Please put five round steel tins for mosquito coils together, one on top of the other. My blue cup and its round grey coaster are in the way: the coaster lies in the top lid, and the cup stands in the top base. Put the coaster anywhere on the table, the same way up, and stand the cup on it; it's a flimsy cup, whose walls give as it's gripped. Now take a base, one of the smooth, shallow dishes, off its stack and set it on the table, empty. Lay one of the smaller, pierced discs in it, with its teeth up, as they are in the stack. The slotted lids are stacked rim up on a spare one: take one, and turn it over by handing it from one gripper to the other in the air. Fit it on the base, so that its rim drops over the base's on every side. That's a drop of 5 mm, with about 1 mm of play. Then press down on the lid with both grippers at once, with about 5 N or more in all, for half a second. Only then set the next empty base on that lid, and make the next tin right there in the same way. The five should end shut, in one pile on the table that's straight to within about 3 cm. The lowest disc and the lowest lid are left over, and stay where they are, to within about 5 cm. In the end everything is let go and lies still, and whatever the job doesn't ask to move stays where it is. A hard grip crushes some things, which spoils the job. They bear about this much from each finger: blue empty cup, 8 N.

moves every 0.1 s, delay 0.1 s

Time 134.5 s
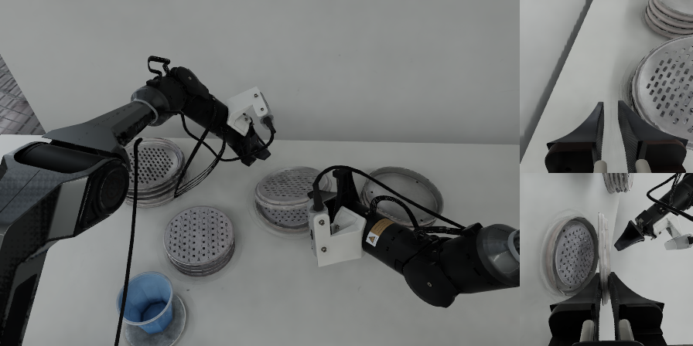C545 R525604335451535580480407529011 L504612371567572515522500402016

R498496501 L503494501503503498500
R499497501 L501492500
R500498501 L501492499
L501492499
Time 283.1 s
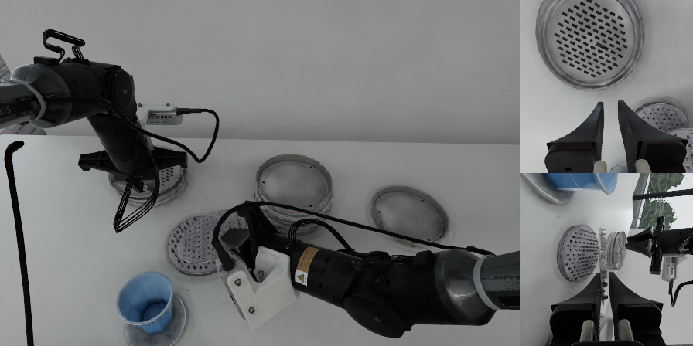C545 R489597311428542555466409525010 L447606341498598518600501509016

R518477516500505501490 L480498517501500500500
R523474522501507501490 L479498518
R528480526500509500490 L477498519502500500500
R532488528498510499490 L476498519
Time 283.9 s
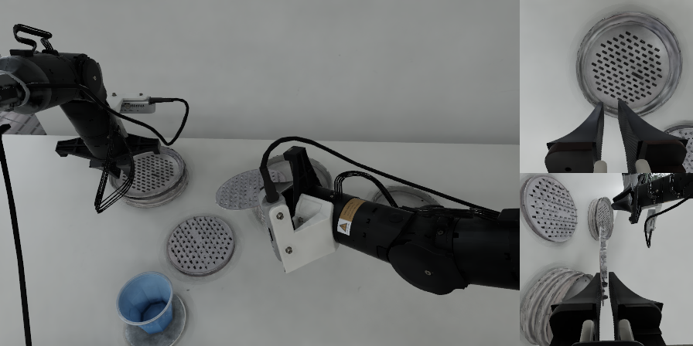C545 R504587323437541566471409530010 L435607350497598520600501509016

R531503529496510497490 L480495519504500500500
R524502524497508497490 L484495514503500500500
R520502520497507498490 L486495512503501500500
R517502517498506498490 L488494512503501500500
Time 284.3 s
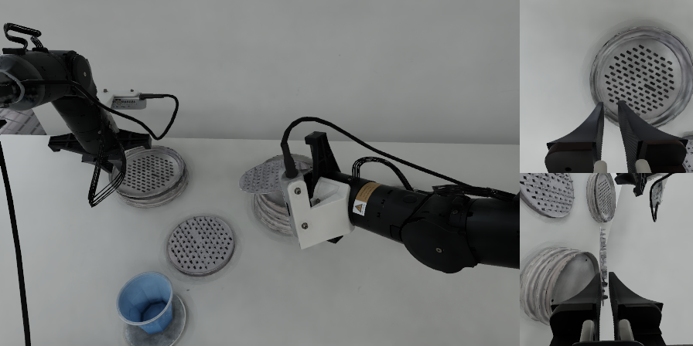C545 R513586330445544571473410535010 L430608354496598522600502510016

R517501517498506498490 L488493512503501499500
R515501515498505498490 L489493511503501499500
R513501513498504499490 L491493509503501499500
R511502512498504499490 L493493508
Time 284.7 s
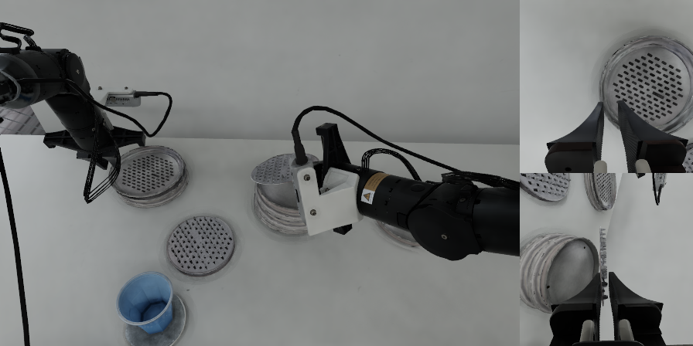C545 R518586334449545573474411537010 L426608357496597523600502509016

R509502511498504499490 L494492508
R508502510498503499490 L495492508503500499500
R508503510498503499490 L494492507503500499500
R509503510498503499490 L494492507503500499500
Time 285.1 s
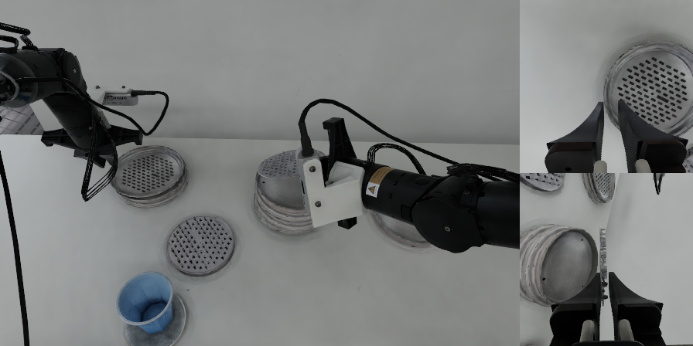C545 R520585336451545575475411538010 L425608358496597523600502509016

R506503507498502499490 L496492506503500499500
R503504505498502499490 L497492506
R502504504 L498491505
R501504504 L499491505
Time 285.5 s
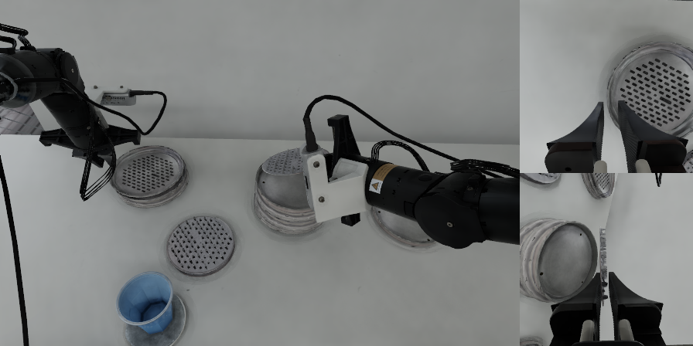C545 R521585337452545575475411538010 L424608358496597523600502509016

R501504503 L499491505
R501504503 L499491505
R501504503 L499493504
R501504502 L499495502
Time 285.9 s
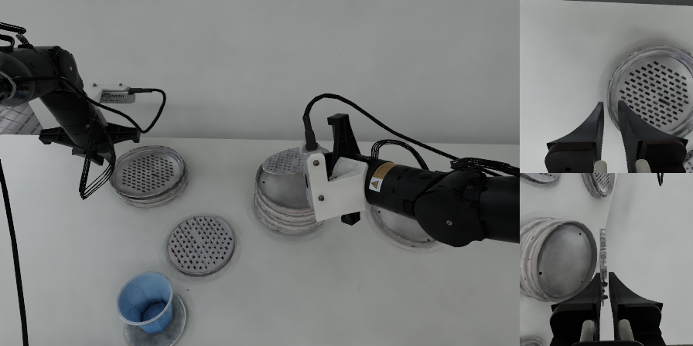C545 R521585337453546575475411539010 L424607359497597525600501509016

R501504502 L500496501
R501503501 L500497500
L500497500
L500498500
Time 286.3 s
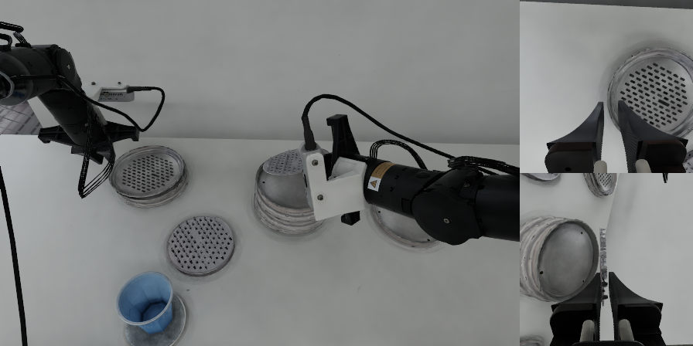C545 R522586338453547575475412540010 L424607359497597525600501509016

L500498500
hold
hold
hold
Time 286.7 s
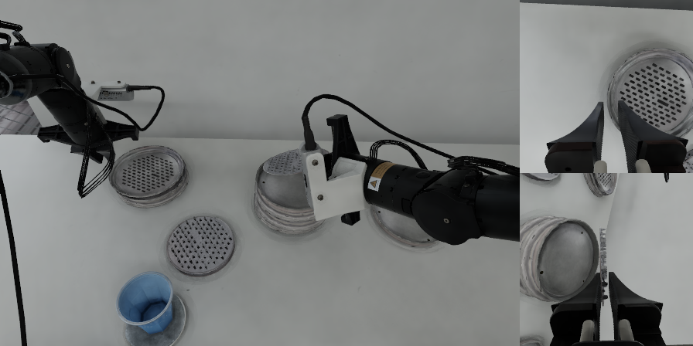C545 R522587338453547575475412540010 L424607359497597526600501509016

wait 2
R502505498 L499509501
R503509497 L498516502
R504512496 L498520502
R503510497 L498521502
R501509498 L499521502
R500508500 L499519501
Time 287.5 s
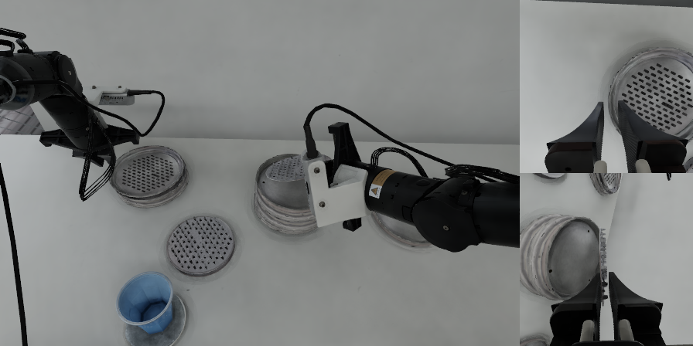C545 R523590337454548575475412540010 L424610360497597526600501509016

R499508500 L499517501
R499507500 L499516501
R498506501 L500513501
R497505503 L500511501
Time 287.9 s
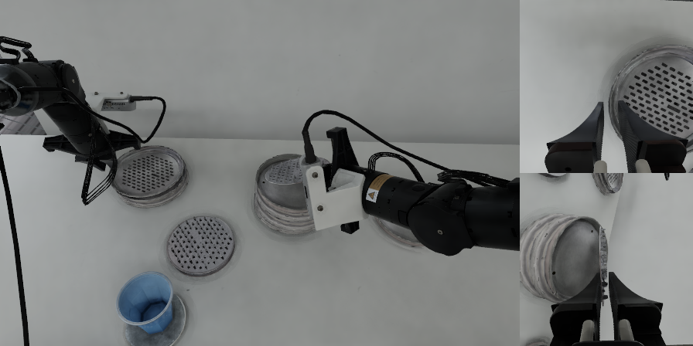C545 R522592338454548575475412541010 L423613360497597526600501509016

R497504504 L500509501
R497501503 L500508500
R498498502 L500508500
R499498501 L500508500
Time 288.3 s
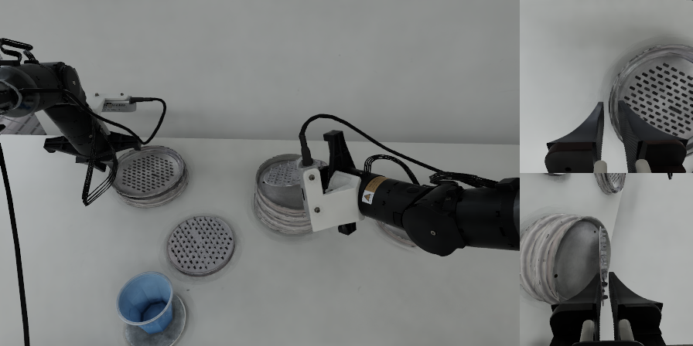C545 R522594338454548575475412541010 L423614360497597526600501509016

R499498501 L500506500
R499498501 L500504500
R499498501
R499498500
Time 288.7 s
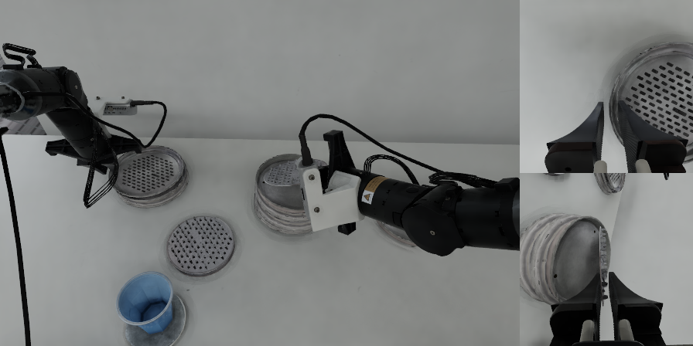C545 R522594339454548575475412541010 L423615360497597526600501509016

R499498500
R499498500
hold
hold
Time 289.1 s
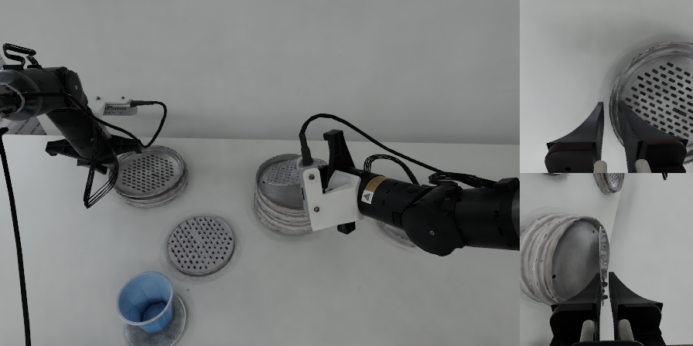C545 R522593339453547575475412540010 L423615360497597526600501509016

hold
R500499500500499500540 L500500500500500500484
R500499500500499500540 L500500500500500500484
R500500500500500500540
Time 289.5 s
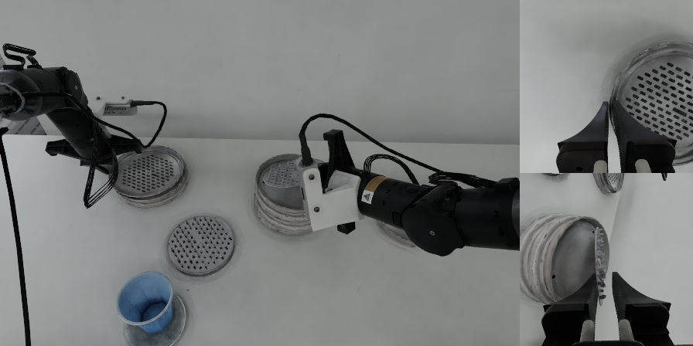C545 R522593339453547575475412540045 L423615360497597526600501509002

R500500500500500500537
R500500500500500500523
R500500500500500500510
hold
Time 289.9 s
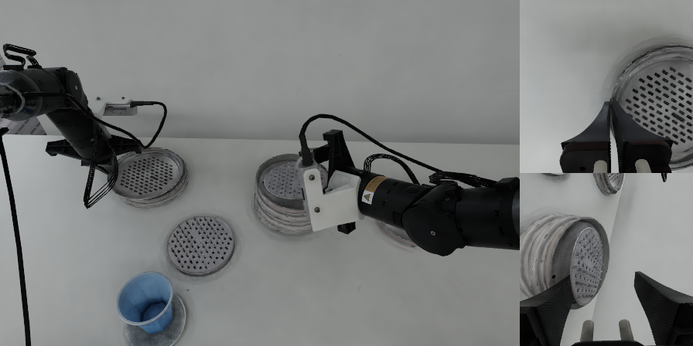C545 R522593339453547575475412540075 L423615360497597526600501509002

hold
hold
R499499502497500498500
R497499504494500496500
R496500505491500494500 L500493500
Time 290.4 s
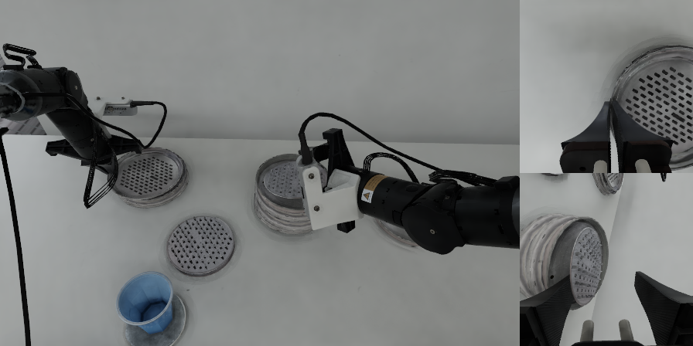C545 R521592340453548574474412541075 L423615360497597526600501509002

R497503504489500493500 L500486500
R506504489491500495500 L513478499501501499499
R516505475494500496500 L525472497501503498499
R523505465496500497500 L534467497502504496499
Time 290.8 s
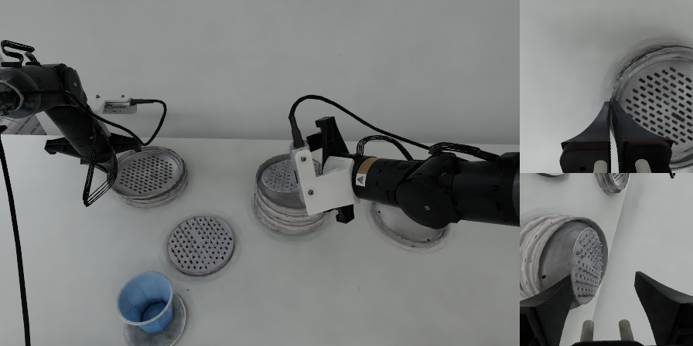C545 R522591337455555570471417547075 L427611359498597525600500506002

R518505473497500498500 L528473498502503497499
R513500481501500500500 L531478498502503496500
R510494486505501503500 L536481497502505496500
R510489486508500505500 L542481496503506495500
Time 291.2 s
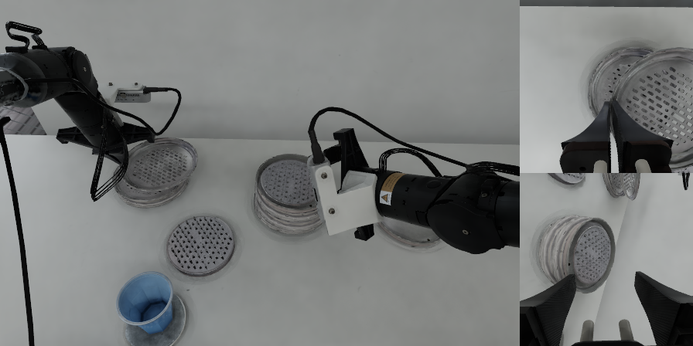C545 R526589331455553571471415545075 L435606359502596527600497502002

R508492490506501504500 L535483496502505495500
R506493492506501505500 L535484495502505495499
R506493492507500505500 L538485494502506495500
R507492491509500506500 L543483494502507494499
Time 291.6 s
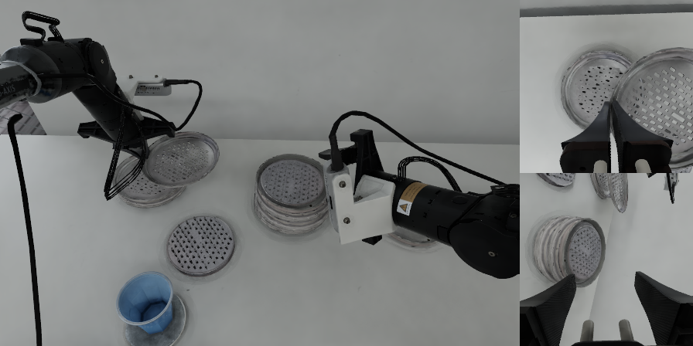C545 R528585329452544576477410537075 L446602358509595530600492496002

R506495493507500504500 L536486495502506495499
R505494493507500504500 L536485495502506495500
R506492493508501505500 L538483495502507495500
R507491491509501506500 L543481495503508494500
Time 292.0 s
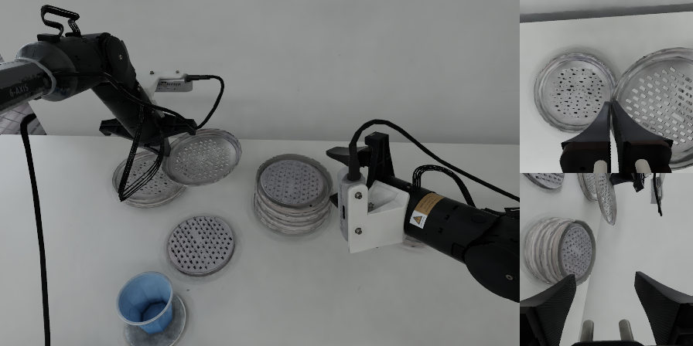C545 R529581326449533579482406528075 L457599357515594530599488489002

R506494493507501504500 L536482496502507495500
R505493493507501504500 L537481497503507494500
R505492492508501505500 L540480497503507494500
R506490491510501506500 L544478496504508493500
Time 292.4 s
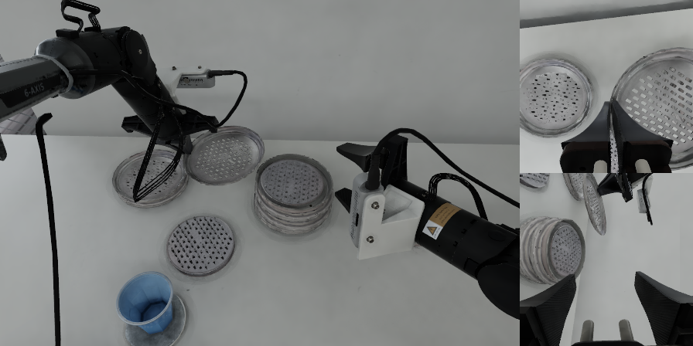C545 R531577325448522583489402519075 L469596356522593530597483482002

R504493493508500504500 L537481496503507494500
R502498495497502514500 L537481496503507494500
R500502497486503524500 L540479496503508493500
R500505498478504533500 L545477496504509493500
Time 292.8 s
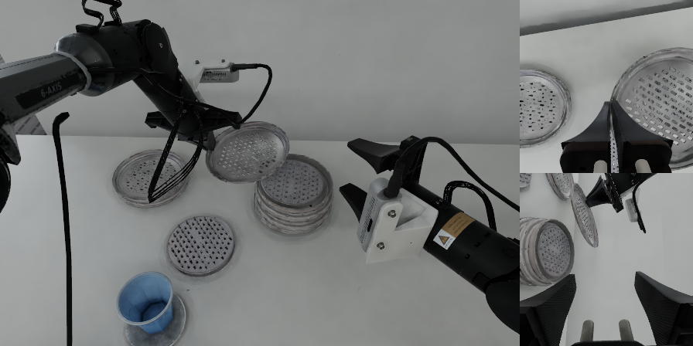C545 R532574323448514584502401517075 L480592355529591531594479475002

R500506499481503527500 L538482496503507494500
R500506499481503528500 L538484496503507493500
R500505499479503531500 L540485496502507493500
R499505498478503534500 L543483496503508492500
